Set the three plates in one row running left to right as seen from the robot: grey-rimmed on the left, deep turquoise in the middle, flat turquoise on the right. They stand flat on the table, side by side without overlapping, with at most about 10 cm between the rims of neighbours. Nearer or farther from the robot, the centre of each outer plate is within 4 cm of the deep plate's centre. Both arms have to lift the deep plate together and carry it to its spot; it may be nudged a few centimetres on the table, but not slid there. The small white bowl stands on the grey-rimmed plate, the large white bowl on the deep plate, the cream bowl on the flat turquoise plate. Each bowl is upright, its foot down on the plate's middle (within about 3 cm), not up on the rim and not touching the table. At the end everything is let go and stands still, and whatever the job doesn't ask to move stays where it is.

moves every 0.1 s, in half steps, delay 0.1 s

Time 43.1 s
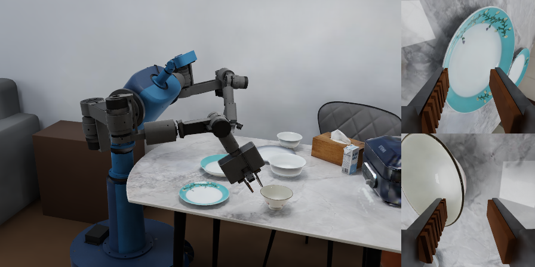C521 R549683597549587508414550487031 L536681704504576435506435424030 E500567

L599506468513478501500
L596506467513476501500
L593504468512476504500
L585504471512476504500
L573504473511476502500
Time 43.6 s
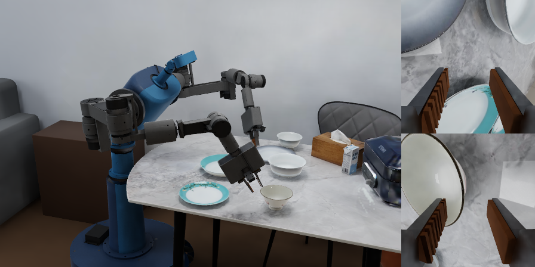C521 R549683597549587508414550487031 L565683695516584448528446421030 E500567

L561502475511478502500
L550502479510480503500
L537502484507484502500
L524500489505488502500
L513500495503492501500
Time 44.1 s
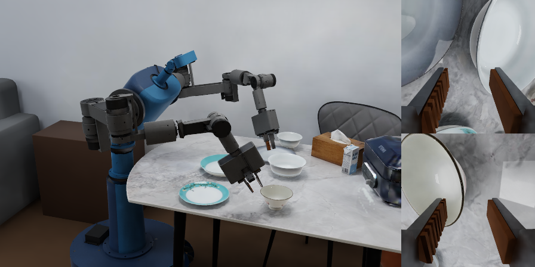C521 R549683597549587508414550487031 L577683691522588458542453423030 E500567

L506500498
hold
hold
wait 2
R504508500500500500506 L500506496500500500506
R509514501500500500506 L504514492500500500506
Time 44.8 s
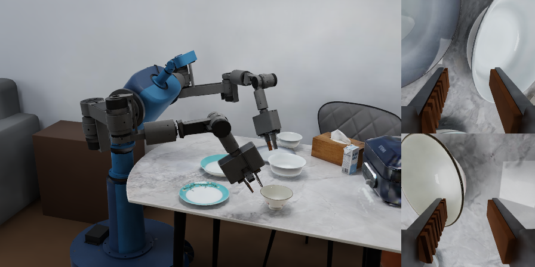C521 R549683598549587508414550487034 L578684690523588459544453423034 E500567

R510516503 L503516490
R510514503 L504514492
R507514502 L502512495
R507512502 L502512495
R507512502 L502510493
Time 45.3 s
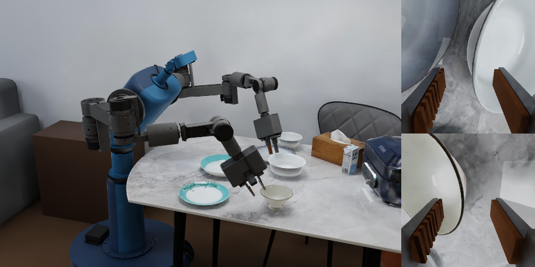C521 R552687598549587508414550487036 L579688688523588459544453423036 E500567

R506510500 L502510493
R504508500 L502508495
R504508500 L501508497
R503506501 L501506497
R503506501 L501504497
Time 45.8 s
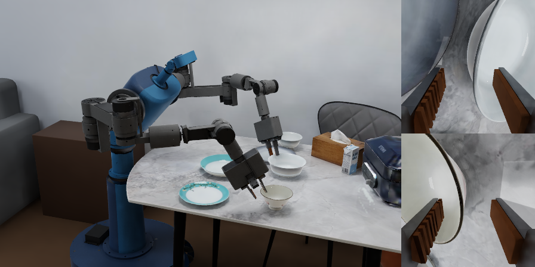C521 R553689598549587508414550487036 L580690687523588459544453423036 E500567

R504506500 L501504497
R504506500 L501506497
R503504501 L501506497
R503504501 L501504497
R503504501 L501502497
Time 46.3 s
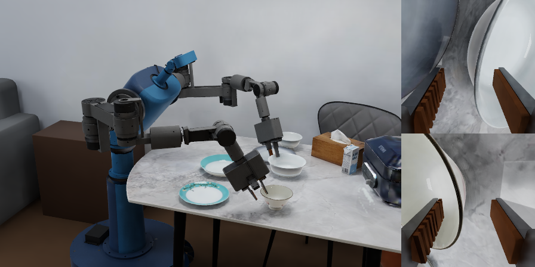C521 R554690598549587508414550487036 L580691687523588459544453423036 E500567

R503504501 L501502497
R502504499 L501504497
R502504499 L501504497
R503504501 L499504498
R503504501 L499504498
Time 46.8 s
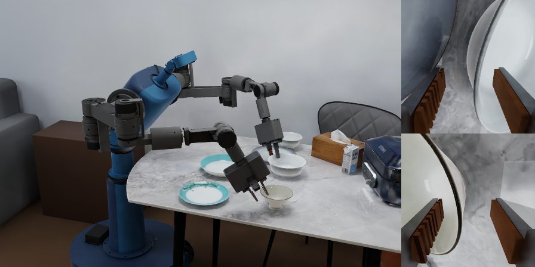C521 R554692598549587508414550487036 L580692686523588459544453423036 E500567

R502504499 L501502497
R502502499 L501502497
R503502501 L501504497
R503502501
hold
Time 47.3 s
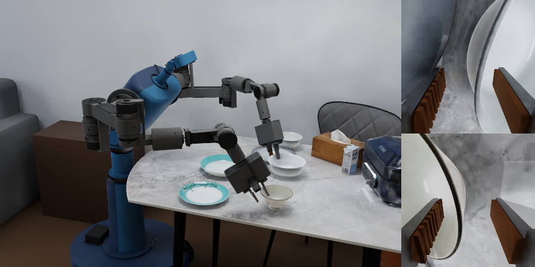C521 R555692598549587508414550487036 L581693686523588459544453423036 E500567

hold
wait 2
R500500500500500500464 L500500500500500500465
R500500500500500500464 L500500500500500500465
R500500500500500500490 L500500500500500500490
hold
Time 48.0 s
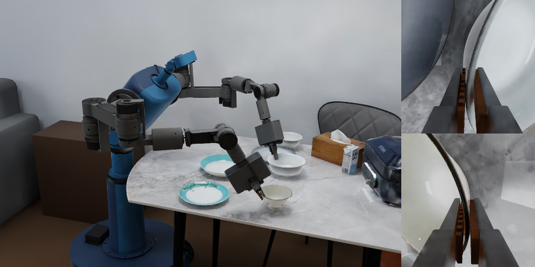C521 R555692599549587508414550487004 L581693686523588458544453424006 E500567

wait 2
R500486500 L500486500
R500474500 L500474500
R500454500 L499452498
R502434499 L499434498
R502456499 L502456499
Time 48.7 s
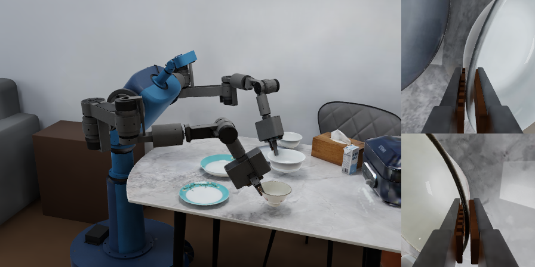C521 R555684598548587508414549487004 L581685686522588459544453423006 E500567

R502486499 L502488499
hold
hold
hold
hold
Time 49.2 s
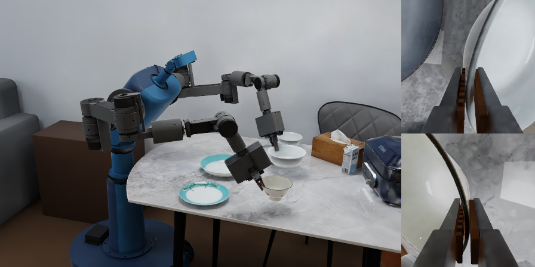C521 R555683598548587508414549487004 L581683686523588459544453423006 E500567

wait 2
R496500501500498500497
R481500501498492501497
R460502500497482503497
R440502499498474505497
R423502500500468504497
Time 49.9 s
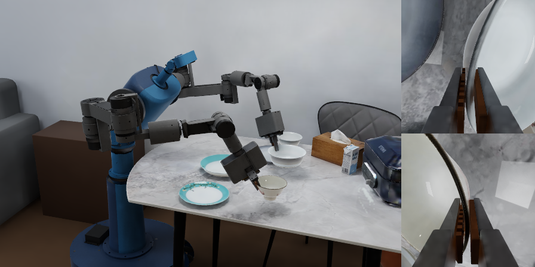C521 R549683600546588512415547476004 L581683686523588459544453423006 E500567

R410502503500464504497
R400500507501460504497
R394498513503458501497
R390496519503458501497
R390494525503458501497
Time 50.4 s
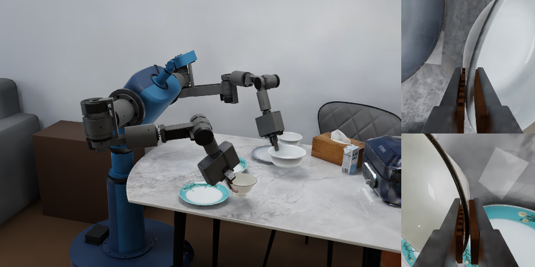C521 R521683604534589529432545442004 L581683686523588459544453423006 E500567

R397494527504460499497
R410492527505466496497
R424492526505472496497
R443494519503478497497
R466496511502488499497
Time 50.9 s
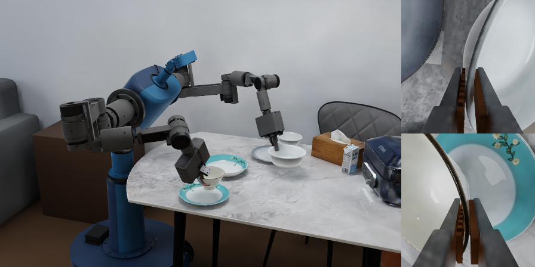C521 R498682610526587541454549426004 L581683686523588459544453423006 E500567

R487498505
hold
hold
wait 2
L487498499502508499496
L452492496502526499496
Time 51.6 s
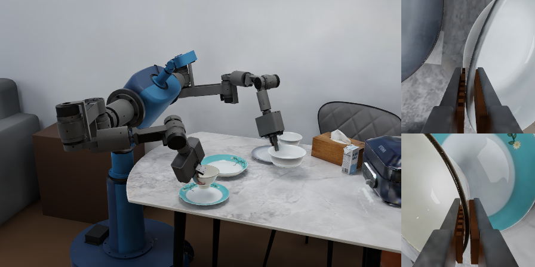C521 R497681611525587542455549425004 L580683686522588459542453422006 E500567

L408488498503546501496
L375486508503562501496
L353484518501570502496
L348482533499572503496
L357484540498566501496
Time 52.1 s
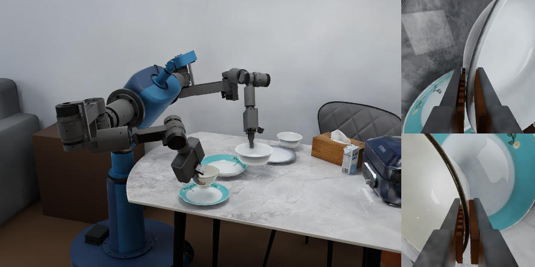C521 R497681611525587542455549425004 L546679689495589455491454411006 E500567

L387488540498552501496
L429492528498532501496
L474496512499510503496
L496498501
hold
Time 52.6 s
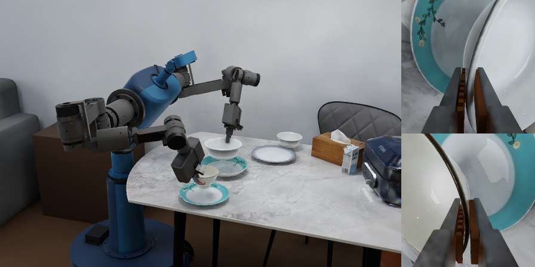C521 R497681611525587542455549425004 L529677694483588456469453417006 E500567

hold
hold
R500508500 L500512500
R501514497 L500522500
R501516497 L500524500
R500514500 L502520499
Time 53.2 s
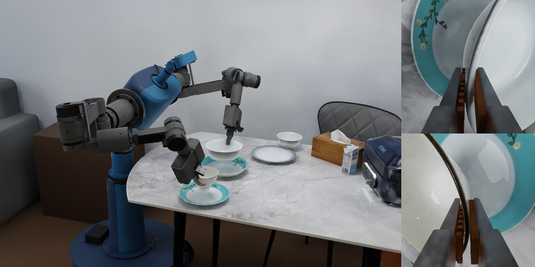C521 R497683611525587542455549425004 L530681694483588456470453417006 E500567

R500512500 L502518499
R500512500 L500518500
R500512500 L501516502
R500510500 L500514500
R500508500 L500512500
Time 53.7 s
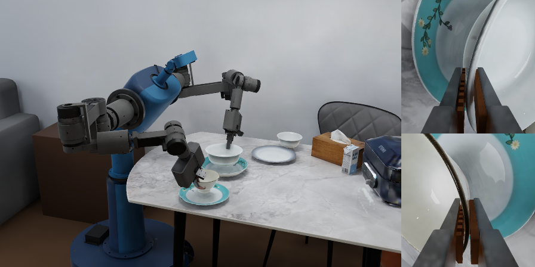C521 R497686611525587542455549425004 L530685694483588456470453417006 E500567

R500508500 L500512500
R500506500 L500508500
R499506498 L500508500
R499506498 L500508500
R500506500 L500508500
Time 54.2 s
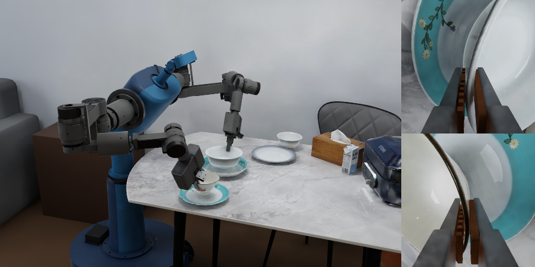C521 R497688611525587542455549425004 L530688694483588456470453417006 E500567

R502504499 L500508500
R500504500 L500506500
R500504500 L500506500
R500504500 L500506500
R500504500 L500504500
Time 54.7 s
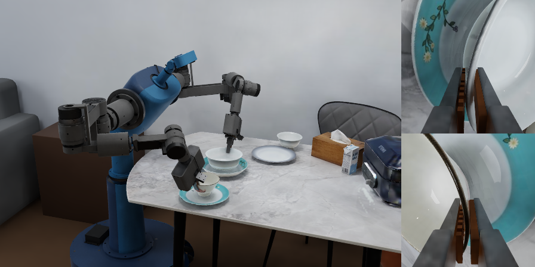C521 R497689611525587542455549425004 L530689694483588456470453417006 E500567

L500504500
R500504500 L500504500
L500504500
R500502500 L500504500
R500504500 L500506500
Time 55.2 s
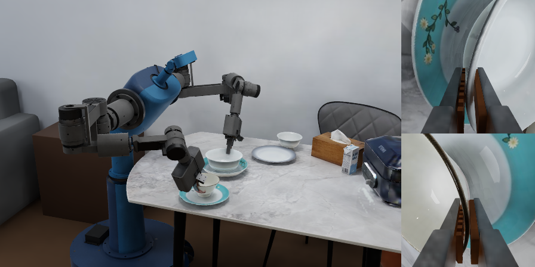C521 R497690611525587542455549425004 L530690694483588456470453417006 E500567

R500504500 L500506500
R500504500 L500504500
L500504500
hold
hold
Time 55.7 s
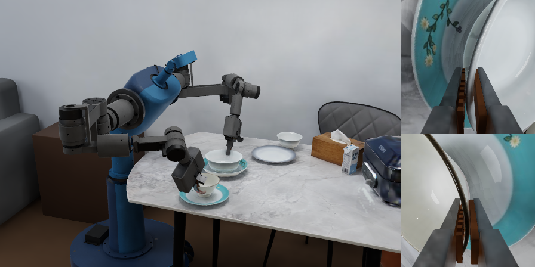C521 R497690611525587543455549426004 L530692694483588456470453417006 E500567

hold
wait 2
R500500500500500500533 L500500500500500500532
R500500500500500500533 L500500500500500500532
R499500498500500500516 L500500500500500500516
hold
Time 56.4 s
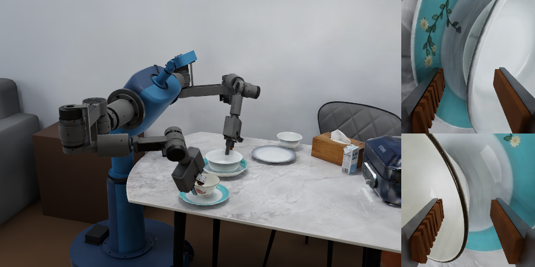C521 R497691611525587543455549425036 L530692694483588456470453417037 E500567

hold
hold
R495480491 L503480509
R489462483 L508460521
R491434480 L508434521
R491414482 L509414518
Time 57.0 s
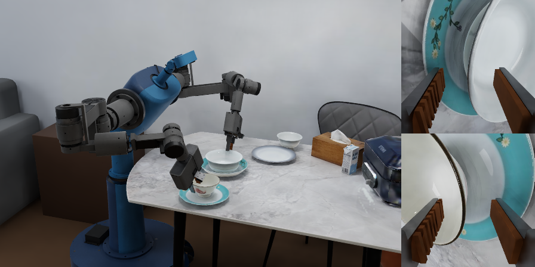C521 R495683608524587542456549425036 L531684697483588456470453417037 E500567

R486412473 L512412527
R481416465 L516418539
R489452476 L512454526
R498488494 L505488507
hold
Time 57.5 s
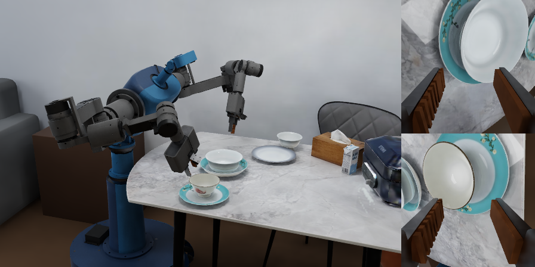C521 R492668602525587542455549425036 L533668703483588455470452417037 E500567

hold
L513502495500500496500
L551512481498498488500
L598526466495496476500
L638540458496496465500
L665550461500496460500
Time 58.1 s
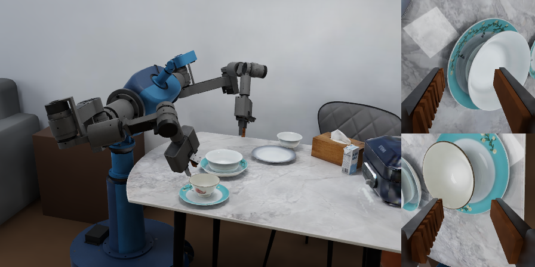C521 R492668602525587542455549425036 L553673697499588453463456418037 E500567

L678558475507496455500
L678562490512498453500
L666562505517500453500
L645558517521502458500
L616550526521502465500
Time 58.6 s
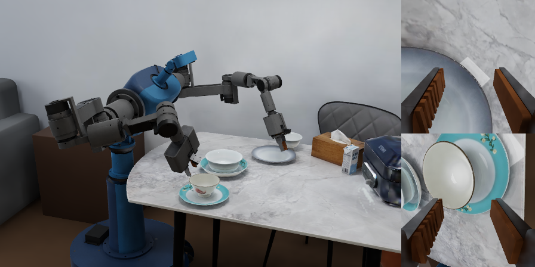C521 R492668602525587542455549425036 L599689696537586464450486415037 E500567

L583538523518502474500
L546524515512502485500
L515508505502502495500
hold
hold
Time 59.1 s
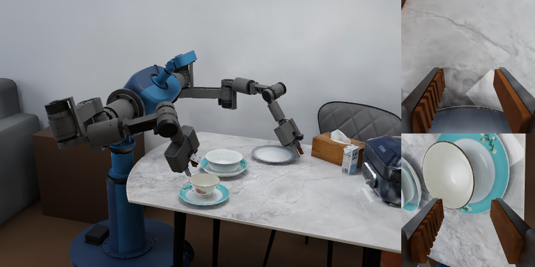C521 R492668602525587542455549425036 L610694699548583470448500415037 E500567

hold
hold
L500506500
L500512500
L500514500
L500512500
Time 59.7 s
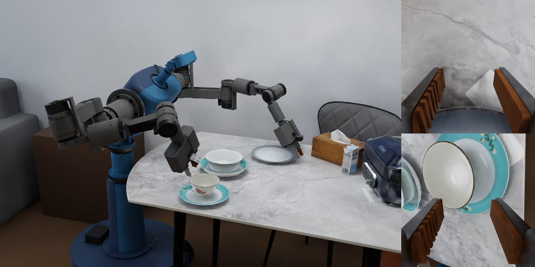C521 R492668602525587542455549425036 L610696699547583470447499415037 E500567

L500510500
L500508500
L498508501
L498506501
L498504501
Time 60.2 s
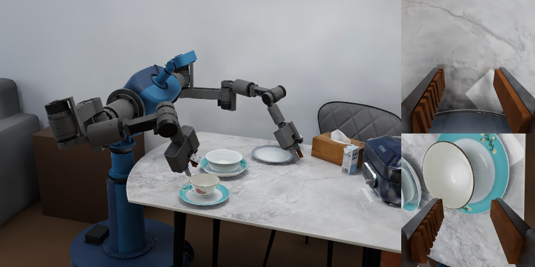C521 R492668602525587542455549425036 L610698699547583470447499415037 E500567

L496502501
L496504501
L496504501
L496504501
L497504503
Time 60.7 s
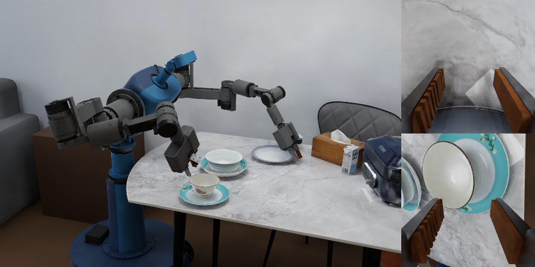C521 R492668602525587542455549425036 L609699699547583470447499415037 E500567

L497504503
L497502503
L496502501
L498504501
L499504503
